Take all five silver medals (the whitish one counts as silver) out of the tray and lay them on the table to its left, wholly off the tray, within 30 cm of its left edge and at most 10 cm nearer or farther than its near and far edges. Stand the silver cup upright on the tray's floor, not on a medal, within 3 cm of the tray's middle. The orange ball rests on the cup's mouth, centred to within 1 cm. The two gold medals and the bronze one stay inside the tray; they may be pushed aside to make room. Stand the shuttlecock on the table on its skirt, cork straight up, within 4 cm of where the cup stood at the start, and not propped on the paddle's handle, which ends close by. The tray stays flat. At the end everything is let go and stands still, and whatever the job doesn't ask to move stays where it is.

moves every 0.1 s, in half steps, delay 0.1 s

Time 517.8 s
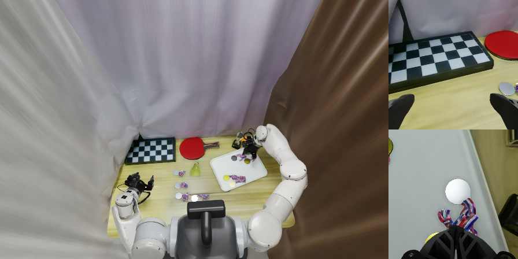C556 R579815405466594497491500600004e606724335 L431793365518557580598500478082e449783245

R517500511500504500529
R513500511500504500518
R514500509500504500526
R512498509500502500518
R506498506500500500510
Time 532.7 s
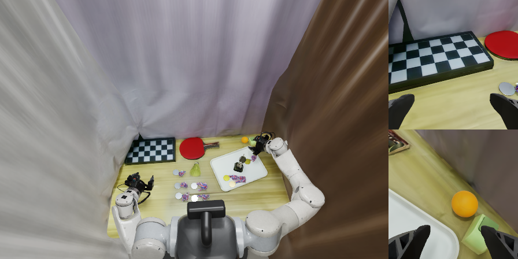C556 R591811425463576553561477576057e620739314 L431793365518557580598500478082e449783245

R499500530498502494500
R497500510
hold
hold
hold
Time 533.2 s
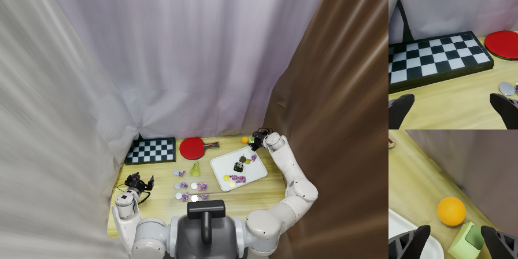C556 R591811429466578553561476575057e615741321 L431793365518557580598500478082e449783245

R490514508
R483530517
R479544523
R481548527
R485544525
R487536525
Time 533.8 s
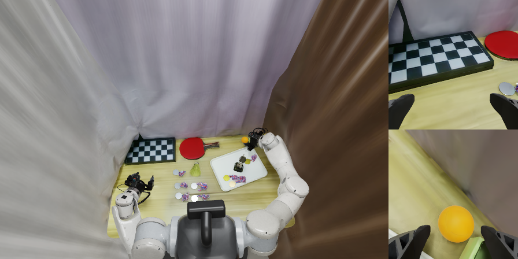C556 R586822435465577553561476576057e608745327 L431793365518557580598500478082e449783245

R495526518
R495520512
R500510506500500498494
R500504502500500498494
R502500502500500500488
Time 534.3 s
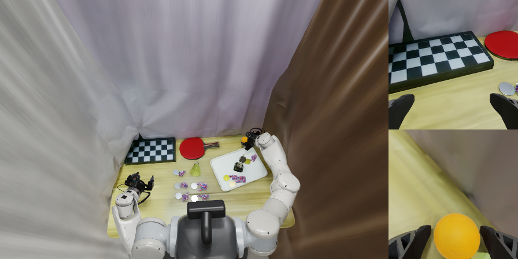C556 R585825437466578553561476576052e603747330 L431793365518557580598500478082e449783245

R502500500500500500488
R500500500500500500488
R500500500500500500488
R502500500500500500494
R502500500500500500494
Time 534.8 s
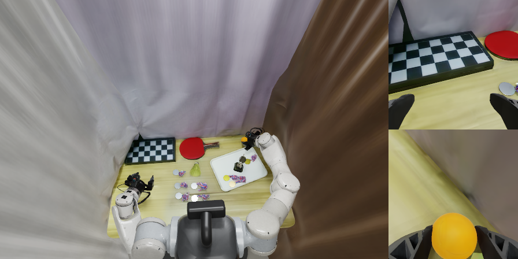C556 R585825438465578553561476576043e604746330 L431793365518557580598500478082e449783245

R498478498500500500494
R496456494500500500504
R492430494
R488418495
R490444500
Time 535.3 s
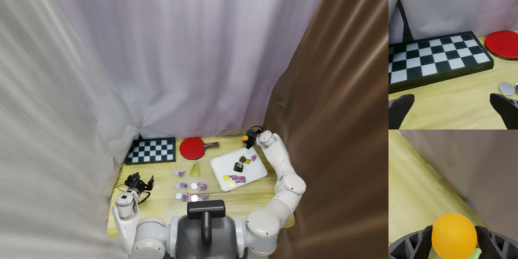C556 R584814436466578552561476575043e608744327 L431793365518557580598500478082e449783245

R492478502
R496498498e498510496
hold
R494500500
R496500500
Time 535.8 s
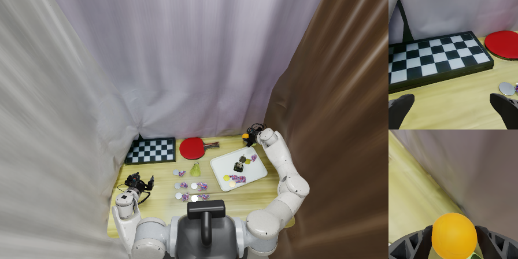C556 R583811436466578553561476576043e610743326 L431793365518557580598500478082e449783245

hold
hold
hold
hold
hold
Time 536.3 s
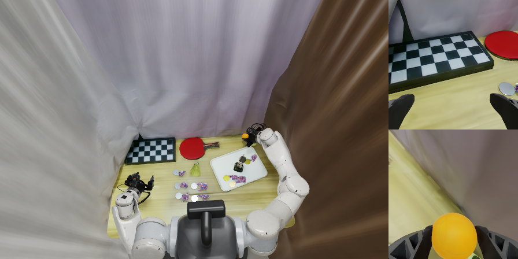C556 R583811436465578553561476576043e611742325 L431793365518557580598500478082e449783245

R495472486500500504500
R491442470500500510500
R490410456501500514500
R483398447499500516500
R479398433501500518500
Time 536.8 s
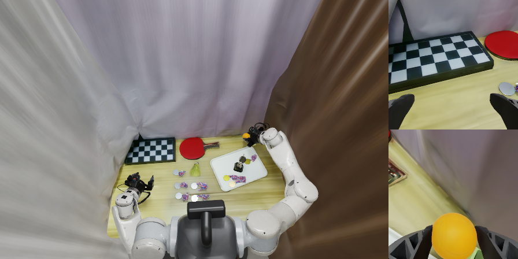C556 R581796428459575552563482575043e618738316 L431793365518557580598500478082e449783245

R474408419501500520500
R473436399499500520500
R468456389501500520500e543458402
R468486387499500516500e535446406
R469502391497500514500
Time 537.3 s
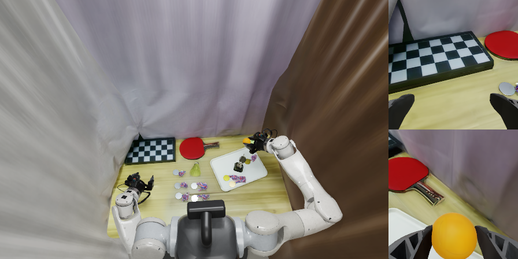C556 R573780402445564554567495574043e630726295 L431793365518557580598500478082e449783245

R475516405497500512500
R480528417497500512500
R487542445498500506500
R494552468
R497544486
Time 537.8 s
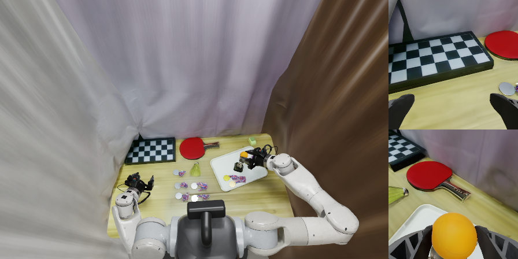C556 R570786388442561554567499574043e632716286 L431793365518557580598500478082e449783245

R500534494
R502518498498500500524
R502508498498500500524
R500502500500500500516
hold
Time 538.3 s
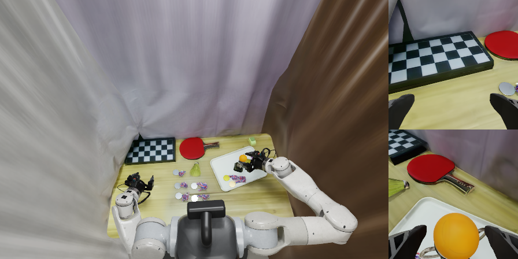C556 R569790387441561553567500574066e632717286 L431793365518557580598500478082e449783245

hold
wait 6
R502476500
R504452500
R494418504498502500500
R480402507496504500500
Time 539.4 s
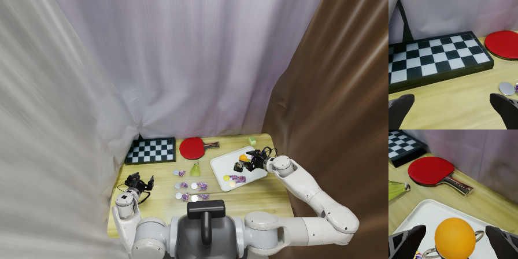C556 R570783387442563552568502573066e632718288 L431793365518557580598500478082e449783245

R433438515486512497496
R395486521474520495500
R365512517466520500492
R373516520466524498494
R385526518466524496493
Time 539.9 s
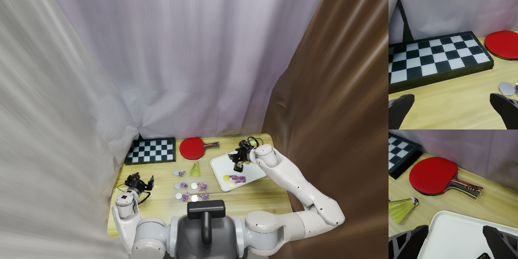C556 R548781391454577545581515557058e626732303 L431793365518557580598500478082e449783245

R397536515462526494500e416562624
R402548509456528492495e414526622
R410552508454528492500e412504615
R422554508458528492500
R436556511460528492500
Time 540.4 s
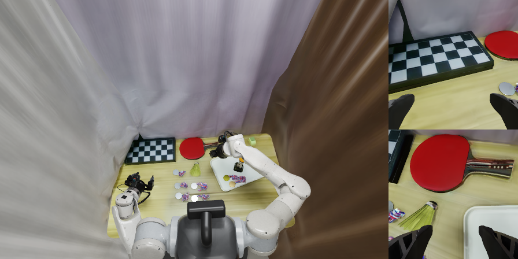C556 R526792393467591524593526527052e606743328 L431793365518557580598500478082e449783245

R438558507460528492494
R440560509462528492494e411486560
R446556507464526494494e416480552
R456552508466526492500
R464544508472522493500
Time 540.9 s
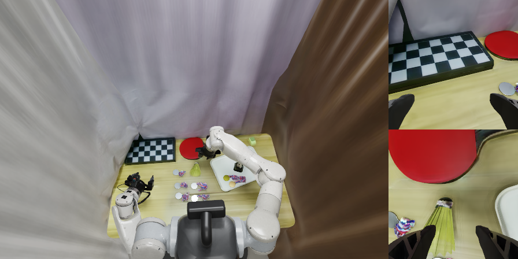C556 R511807394476597497597524495045e585743342 L431793365518557580598500478082e449783245

R466536506476518497500
R484518505488512499500
R496504504
hold
hold
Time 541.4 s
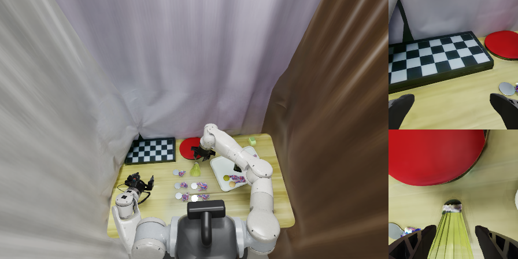C556 R507812394477597489596522485045e574744345 L431793365518557580598500478082e449783245

hold
R494522496494504500500
R487546489488510503500
R481562483490508502500
R483562485
R485548489
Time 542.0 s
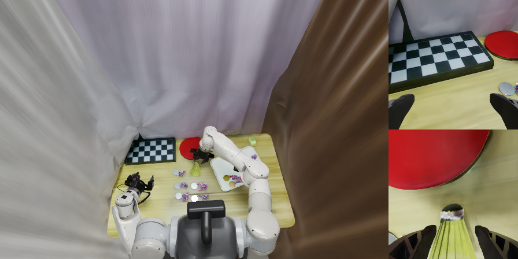C556 R504822393475596486595522479044e571747345 L431793365518557580598500478082e449783245

R490536491
R496518494500500500494
R498508496500498500494
R498502498500498500488
R498500498500500500488
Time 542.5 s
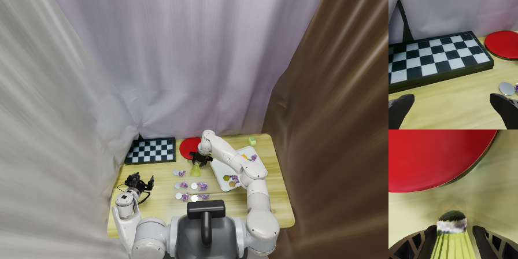C556 R503826392475596486596521480036e569749344 L431793365518557580598500478082e449783245

R498500498500500500488
R498500498500500500488
R500500500498500500488
R500500500498500500488
R498500500500500500494
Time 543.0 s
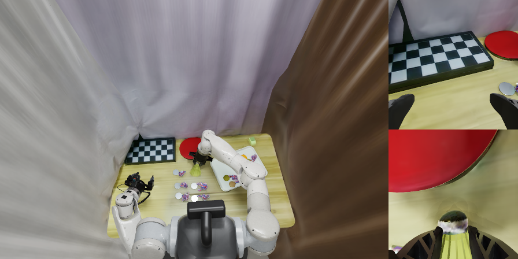C556 R503827391475596485596521479025e569749344 L431793365518557580598500478082e449783245

R498498500500500500494
R502482500500500500494
R506468500500500500504
R510450502
R510442500
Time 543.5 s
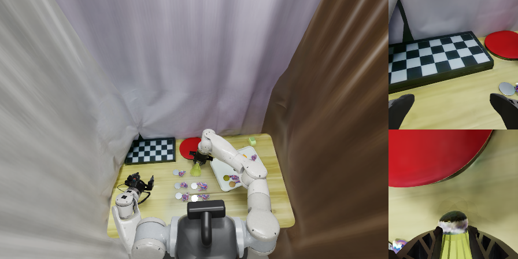C556 R504821391476596485596521479025e570748344 L431793365518557580598500478082e449783245

R506460502
R500484502
hold
hold
R519488519516506491500
R540476538531512480500
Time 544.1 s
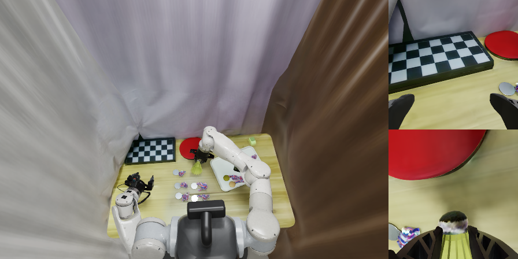C556 R506816392478597490596519478025e575745345 L431793365518557580598500478082e449783245

R548466546539514476500
R546464546541514474500
R550464548541514474500
R552464547541514474500e524456507
R558470547541514474500e520454507
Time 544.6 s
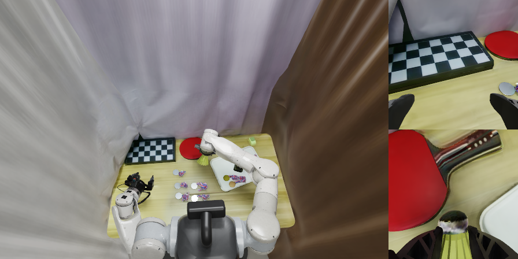C556 R519807405502596527594507468025e582740345 L431793365518557580598500478082e449783245

R561470549543512472500
R560478543541514472500
R558480539539514472500
R564486539539516472500
R566488539539516472500e492482506
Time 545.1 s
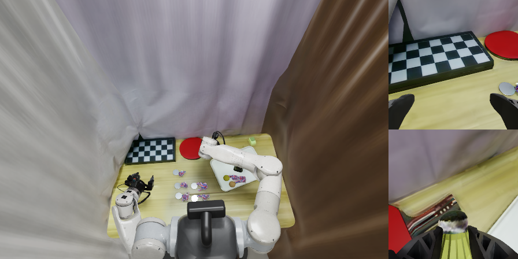C556 R536800418530576558590499456025e584735346 L431793365518557580598500478082e449783245

R566496537539514472500e488486507
R572494540541514472500
R576504534541516472500
R578510530539516472500
R580514530539516472500
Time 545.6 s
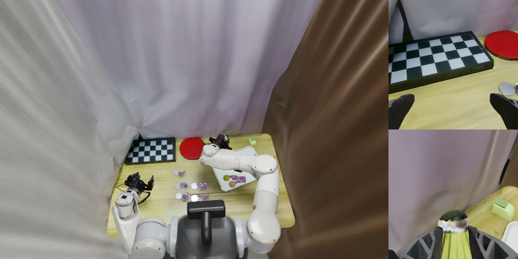C556 R554799427553541574582498442025e578736347 L431793365518557580598500478082e449783245

R582512532539516470500
R574512532539516470500
R566516533539514470500
R545540518521508483500
R526556505506502494500
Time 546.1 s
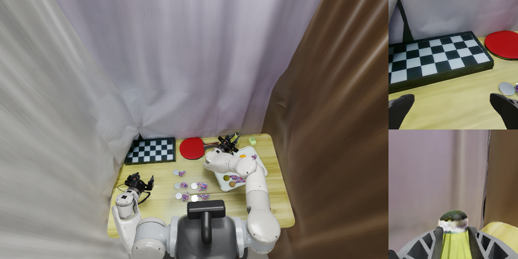C556 R570805434567505574574501433024e565743347 L431793365518557580598500478082e449783245

R512544501
R502534498
R498516498500502500540
R500506498498502500540
R498502500500500500529
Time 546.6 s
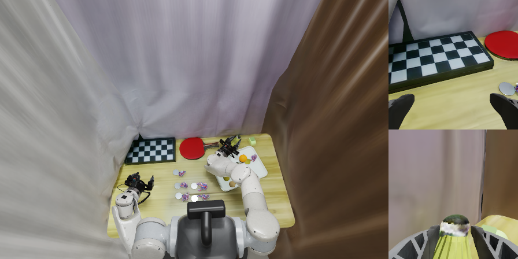C556 R571812434568505573573500432056e560751343 L431793365518557580598500478082e449783245

R500500502500500500509
hold
hold
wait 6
R485490489498500502500
R471480477
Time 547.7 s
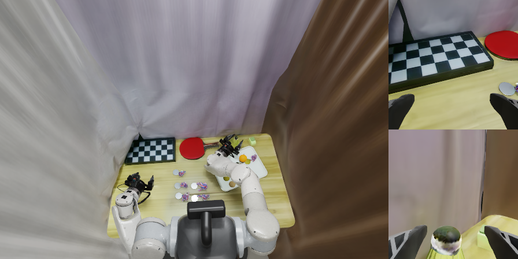C556 R569811432569506572573500431064e558746345 L431793365518557580598500478082e449783245

R457464472496498504500
R452458464494498506500
R449438477498494500500
R461446478498496498500
R471458481498498500500
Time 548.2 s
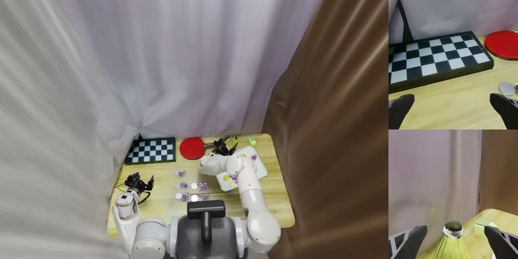C556 R559803425568513572573501431064e552731350 L431793365518557580598500478082e449783245

R475464485
R490480493
R498492498
R506498500
R504498500
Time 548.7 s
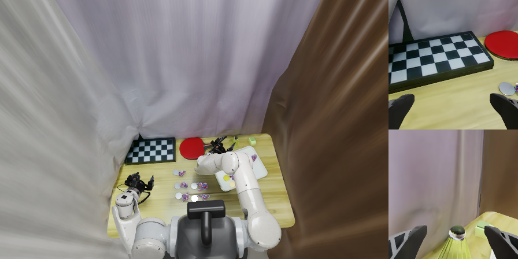C556 R556799423567513573573501432064e547724350 L431793365518557580598500478082e449783245

R504498500
R504498500
hold
hold
hold
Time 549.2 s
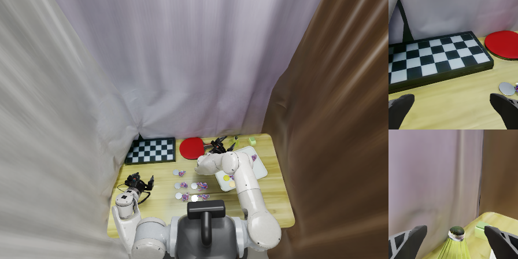C556 R556799423567513573573501432064e547724350 L431793365518557580598500478082e449783245

hold
hold
hold
hold
hold
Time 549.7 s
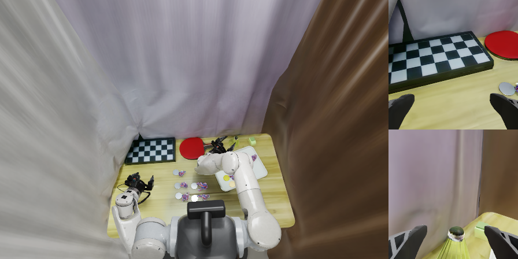C556 R556799423568513573573501432064e547724350 L431793365518557580598500478082e449783245

done
